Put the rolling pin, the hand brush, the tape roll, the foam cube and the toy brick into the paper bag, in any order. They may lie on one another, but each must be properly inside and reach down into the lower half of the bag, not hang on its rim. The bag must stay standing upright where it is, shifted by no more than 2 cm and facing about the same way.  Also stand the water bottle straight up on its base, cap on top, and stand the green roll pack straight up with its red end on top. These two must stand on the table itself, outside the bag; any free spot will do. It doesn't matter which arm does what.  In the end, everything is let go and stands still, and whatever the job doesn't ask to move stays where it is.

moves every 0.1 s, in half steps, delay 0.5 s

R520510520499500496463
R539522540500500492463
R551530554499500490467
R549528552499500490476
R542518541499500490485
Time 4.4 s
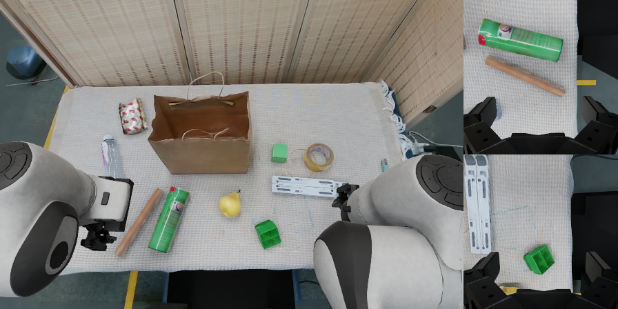C566 R562650273501600500494500400085e553566156 L434651278499600500496500400085e429568160

R543520542499500490494
R546524545499500490500
R543522545499500490500
R541522543499500490500
R543520545499500490500
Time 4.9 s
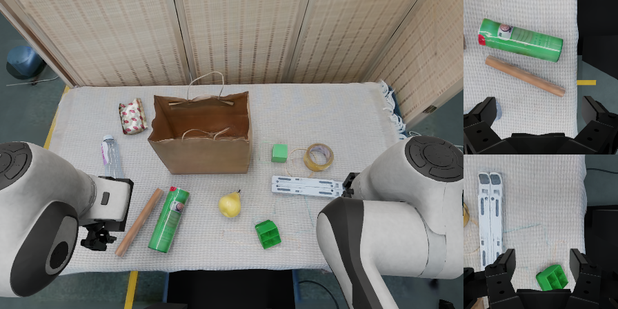C566 R572656284509600500494500400048e553562169 L434651278499600500496500400085e429568160

R544522544499502490500
R544524546499502490500
R544522546499500490500
R540520542499500490500
R544522544499500490500
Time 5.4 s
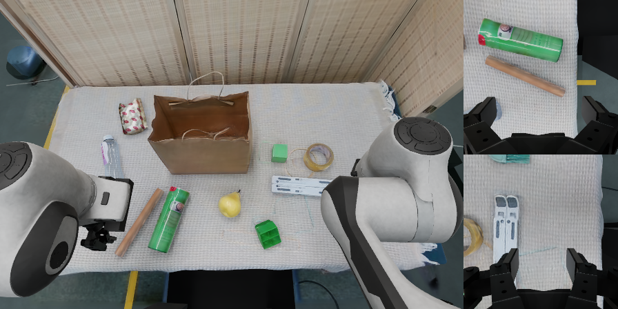C566 R583661295518598499495500400048e555559184 L434651278499600500496500400085e429568160

R541522543500500492500
R539522540500500492500
R525514526500500494500
R519508518500500494500
R519506518
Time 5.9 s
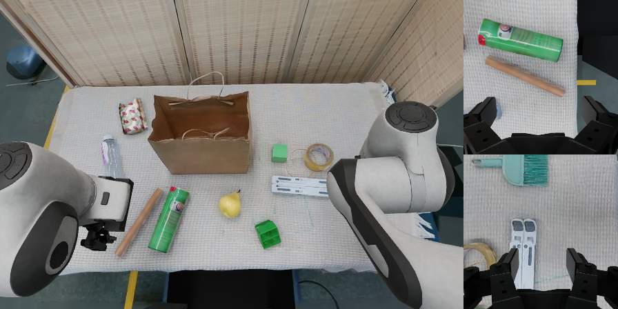C566 R594668306526597498495500400048e558559199 L434651278499600500496500400085e429568160

R521510521499502496500
R519512518
R513506512499500496500
R511504509
R512504511
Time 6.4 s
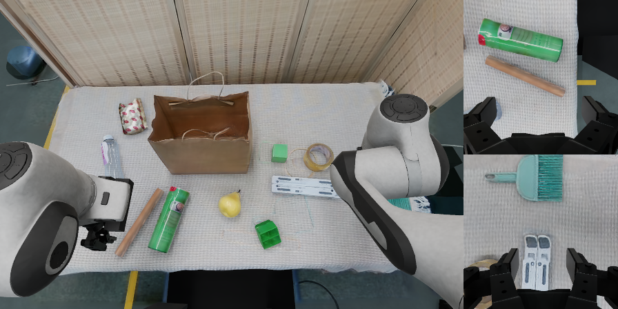C566 R601671313531595499495500400048e560561208 L434651278499600500496500400085e429568160

R513506512500500497500
R513506512
R508504506
R504502502
hold
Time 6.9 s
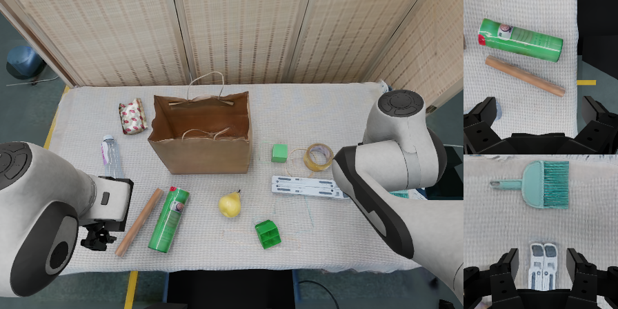C566 R604673317532595498494499400048e561562213 L434651278499600500496500400085e429568160

hold
hold
R512506505500512497500
R522514510500524497500
R532522517499530499500
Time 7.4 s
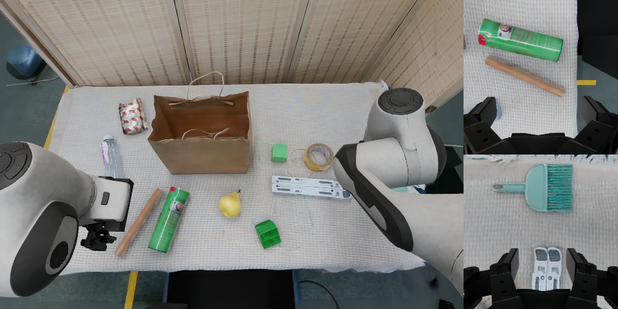C566 R605674318533594498495500400048e562563216 L434651278499600500496500400085e429568160

R533524519499534501500
R533520516499536501500
R532518517500536500500
R530520519500534500500
R532524517499534501500
R533522516499536501500
R532522517499536501500
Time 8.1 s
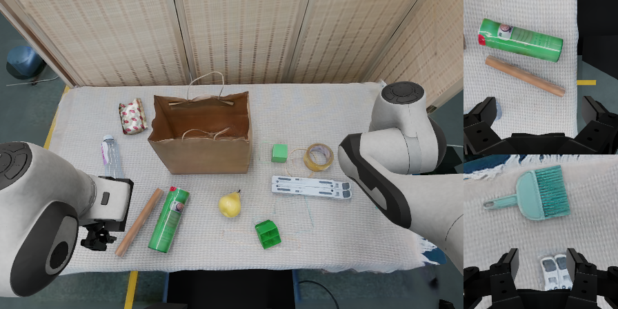C566 R613679321532594488466500406048e565567225 L434651278499600500496500400085e429568160

R530520519499534501500
R530522519500534500500
R532522517500536500500
R530522516499536501500
R532520517499536501500
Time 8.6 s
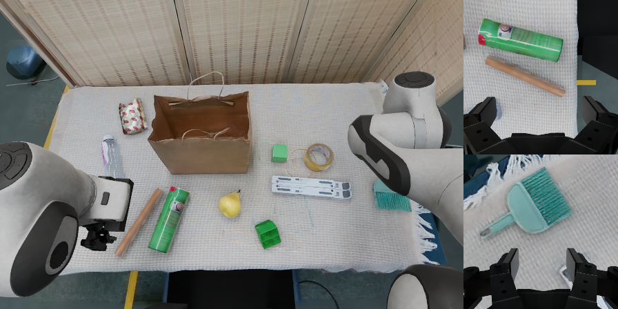C566 R621685325527594479437500422048e569574236 L434651278499600500496500400085e429568160

R531520520499534501500
R530522519499534501500
R530522519500536500500
R533522519501536501500
R530520519500534503500
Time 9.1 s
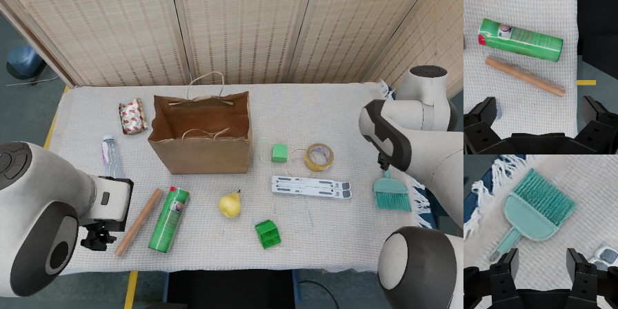C566 R630691329518594471415500447048e574583246 L434651278499600500496500400085e429568160

R516510512499520501500
R513510512499516501500
R511510512500520500500
R521512511499522501500
R514510506499512501500
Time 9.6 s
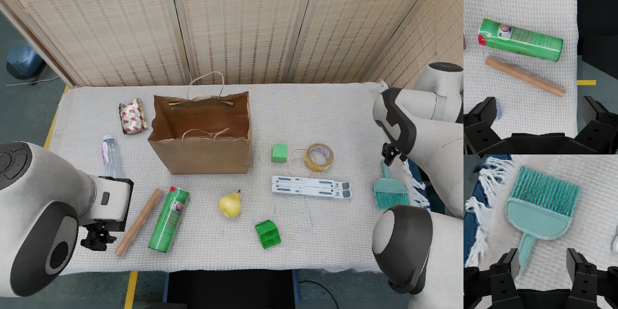C566 R639697333508594467402500478048e580595254 L434651278499600500496500400085e429568160

R505504506501510501500
R504504507501512501500
R510508505500512500500
R511510506499512501500
R508508509500512500500
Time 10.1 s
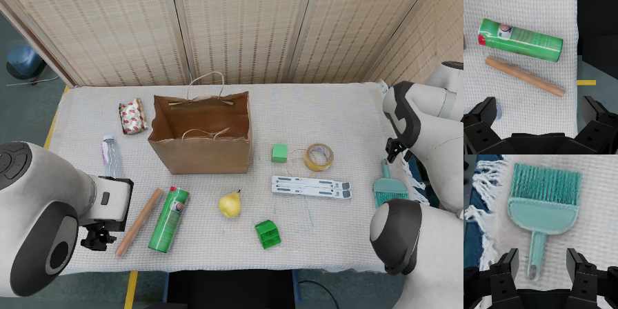C566 R643700335502594465400500493048e584603257 L434651278499600500496500400085e429568160

R507502507500510500500
R503502503
hold
hold
hold
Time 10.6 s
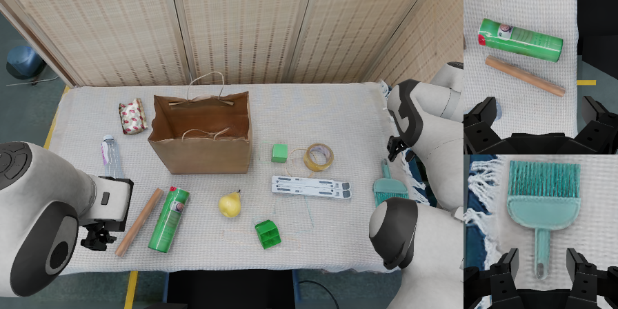C566 R645701336499594466400500504048e586608259 L434651278499600500496500400085e429568160

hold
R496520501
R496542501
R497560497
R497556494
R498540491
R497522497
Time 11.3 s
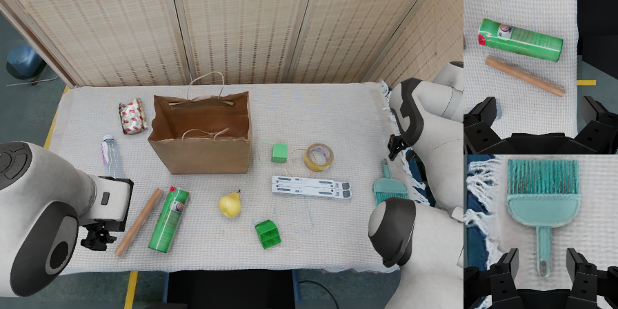C566 R645702337498594466400500506048e587610260 L434651278499600500496500400085e429568160

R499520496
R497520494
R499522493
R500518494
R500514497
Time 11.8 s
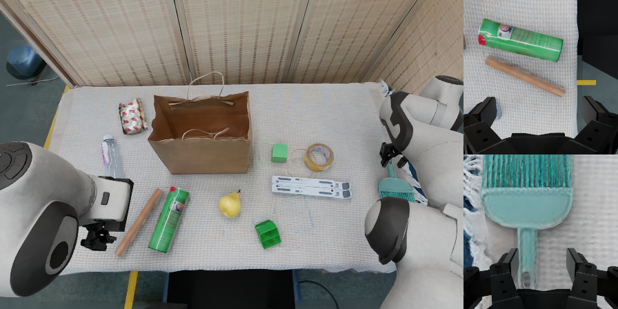C566 R645715335498594465400500506048e587613261 L434651278499600500496500400085e429568160

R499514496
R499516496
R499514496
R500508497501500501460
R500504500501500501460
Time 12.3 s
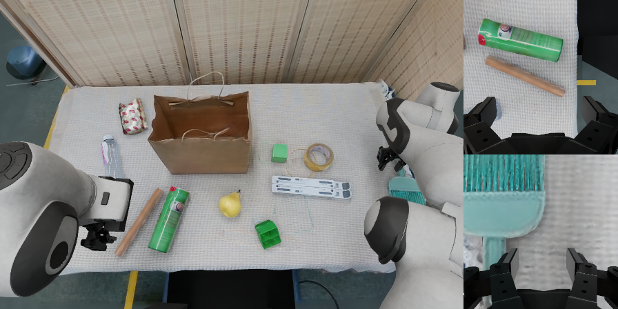C566 R644719333498594465400500506048e587613261 L434651278499600500496500400085e429568160

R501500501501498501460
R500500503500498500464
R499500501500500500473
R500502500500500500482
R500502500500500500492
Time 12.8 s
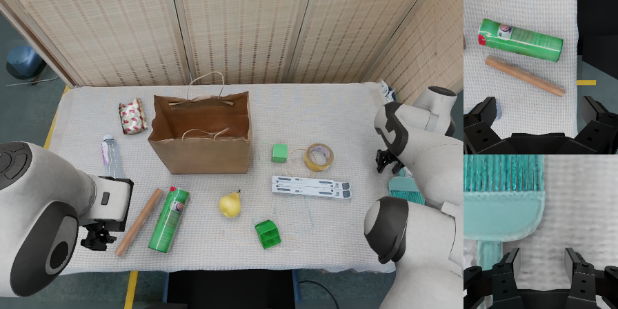C566 R644721332498594466400500507036e587613261 L434651278499600500496500400085e429568160

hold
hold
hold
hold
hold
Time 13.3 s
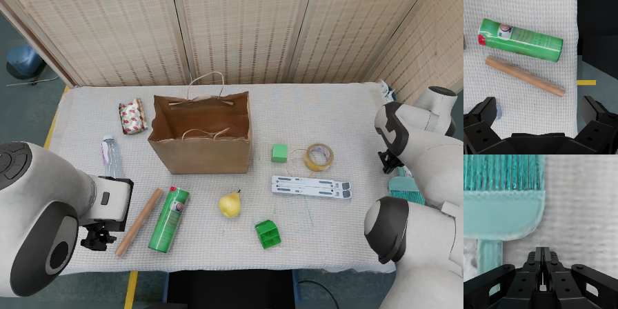C566 R644721333498594466400500506001e588614261 L434651278499600500496500400085e429568160

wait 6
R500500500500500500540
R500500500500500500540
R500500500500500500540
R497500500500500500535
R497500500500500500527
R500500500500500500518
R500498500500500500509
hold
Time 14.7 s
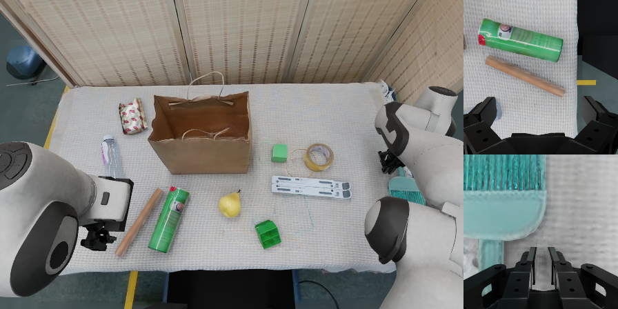C566 R644721333498594466400500506021e588614261 L434651278499600500496500400085e429568160

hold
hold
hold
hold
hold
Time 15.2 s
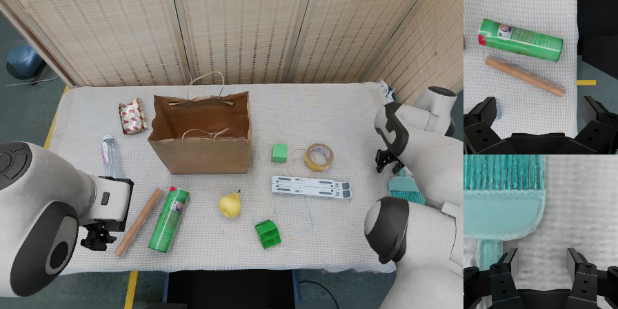C566 R644722333498594466400500506048e588613261 L434651278499600500496500400085e429568160

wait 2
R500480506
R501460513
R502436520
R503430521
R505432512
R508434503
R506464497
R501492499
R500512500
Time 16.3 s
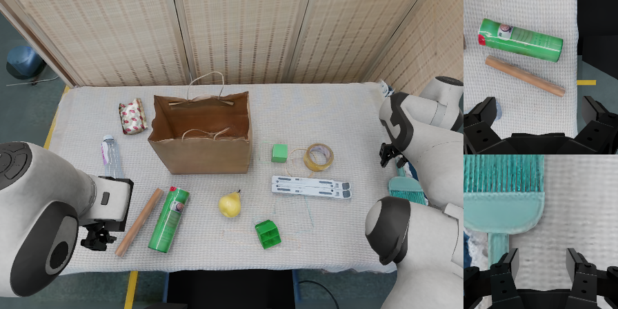C566 R644710336498594466400500506048e587611260 L434651278499600500496500400085e429568160

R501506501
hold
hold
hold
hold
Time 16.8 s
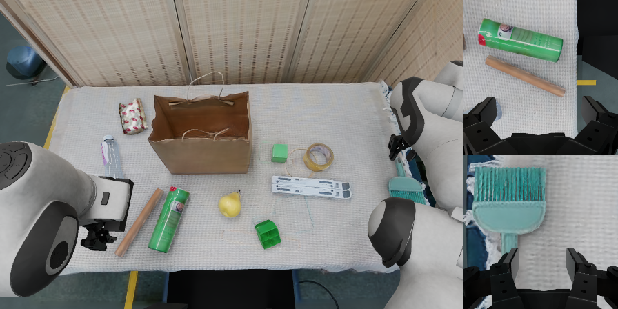C566 R645702336498594465400500506048e587609259 L434651278499600500496500400085e429568160

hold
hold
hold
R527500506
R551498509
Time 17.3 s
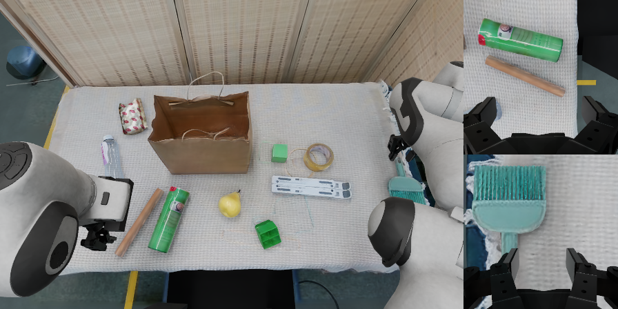C566 R645702336498594466400500506048e588611260 L434651278499600500496500400085e429568160

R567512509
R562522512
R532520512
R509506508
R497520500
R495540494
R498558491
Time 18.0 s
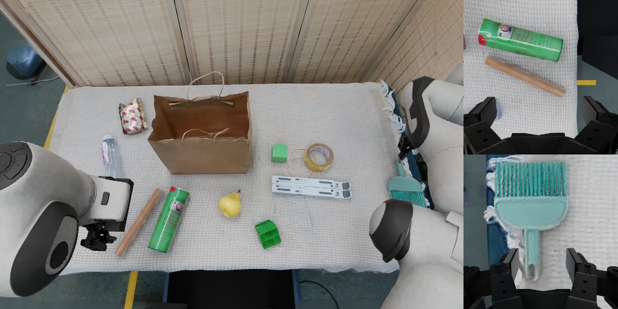C566 R657704338498594466400500506048e593621260 L434651278499600500496500400085e429568160

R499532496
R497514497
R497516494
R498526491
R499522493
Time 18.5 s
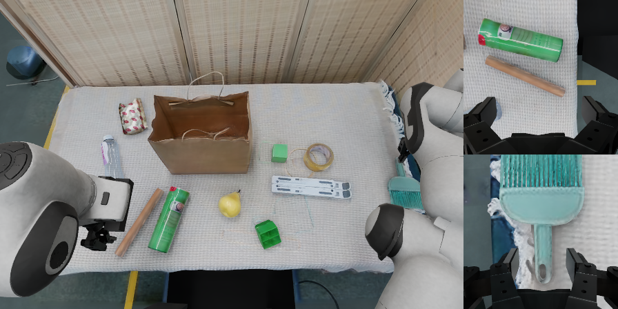C566 R659713337498594465400500506048e596631261 L434651278499600500496500400085e429568160

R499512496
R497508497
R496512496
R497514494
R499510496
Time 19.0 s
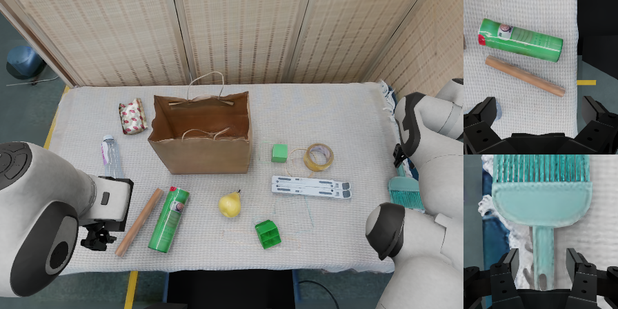C566 R659719336498594466400500506048e596629261 L434651278499600500496500400085e429568160

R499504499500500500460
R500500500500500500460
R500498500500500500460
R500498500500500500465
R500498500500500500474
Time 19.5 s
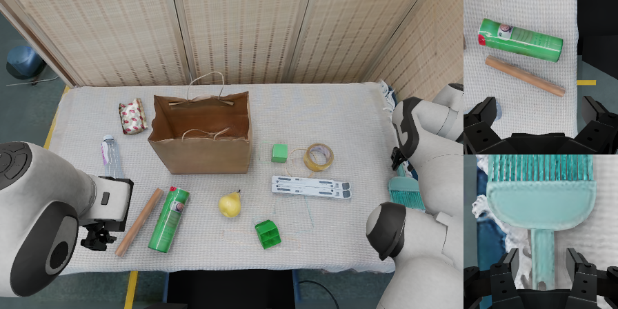C566 R658722334498594466400500506048e595628261 L434651278499600500496500400085e429568160

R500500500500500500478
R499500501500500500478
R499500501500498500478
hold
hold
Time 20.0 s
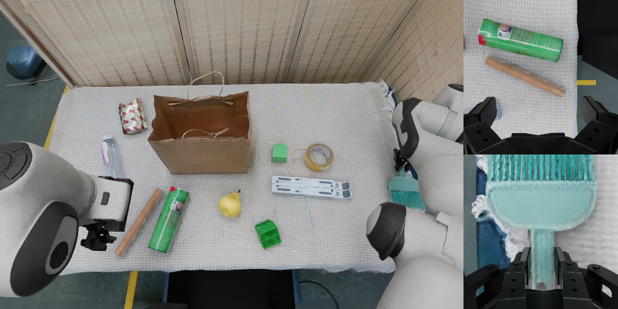C566 R658721335498594466400500506023e595628261 L434651278499600500496500400085e429568160

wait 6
R496468498
R492434500
R463416501501490499490
R438424502501482499490
R425456503501482499490
R435470502503484500490
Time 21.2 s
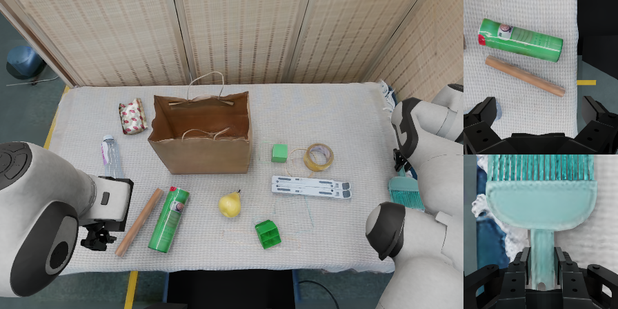C566 R658720335498594466400500505023e593624261 L434651278499600500496500400085e429568160

R451478499503486500490
R446476500503486500490
R437470505504484499490
R440470505504484499490
R443472500503484500490
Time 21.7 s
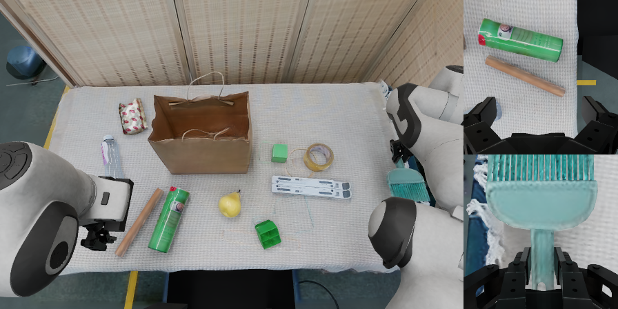C566 R644703337502595468400499492023e585605258 L434651278499600500496500400085e429568160

R443472502503484500490
R443472505501486499490
R440470505501486499490
R442472504503484500490
R446472503503484500490
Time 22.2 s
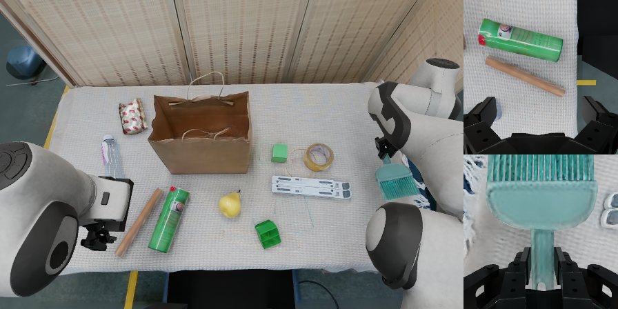C566 R628695338505596472402499478023e577593253 L434651278499600500496500400085e429568160

R445472504503486500490
R443470505503484500490
R443472505503484500490
R443470502503486500490
R443470505504484502490
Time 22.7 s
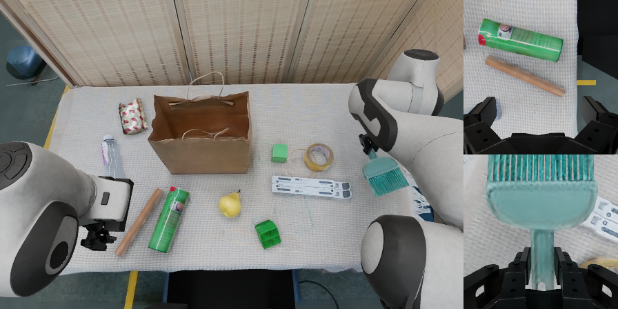C566 R612688339509597475407499464023e570584248 L434651278499600500496500400085e429568160

R443472505503484500490
R442472504503486500490
R442472504503484500490
R445470504503484500490
R443468505503486500490
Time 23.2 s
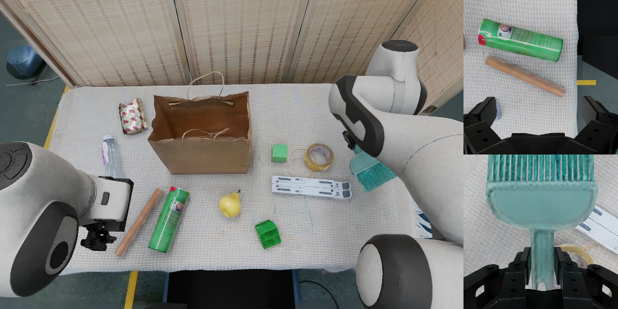C566 R596680341510597480413499451023e564578243 L434651278499600500496500400085e429568160

R442470507501486501490
R443472505501484501490
R443470505501484501490
R443470505501486501490
R443470505501486501490
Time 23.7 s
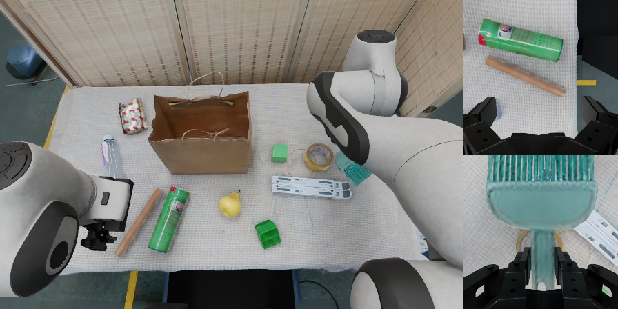C566 R580672342512598485421500439023e560574238 L434651278499600500496500400085e429568160

R443468505501484501490
R443468505501484501490
R443470505501486501490
R442470507503486503490
R442470507503484503490
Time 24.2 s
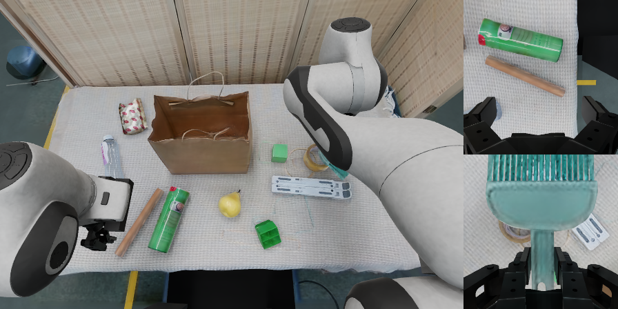C566 R563664344512599488431500428023e556572235 L434651278499600500496500400085e429568160

R443468505501486501490
R442468507501486501490
R440470508501484501490
R443472508500486503490
R442472507500486503490
